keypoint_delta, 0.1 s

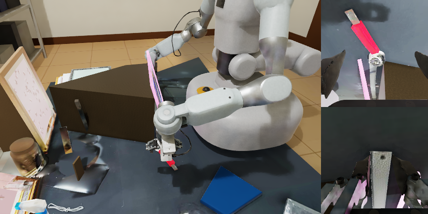R -51 804 1409, 4 97 -22, 99 -1 12, 29. L 12 691 706, -4 90 43, -100 0 -9, 92. Camera 818, 0 54 84, 100 0 0

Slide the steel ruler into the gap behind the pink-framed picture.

R497498492526499502469500495 L500500500500500500500500500
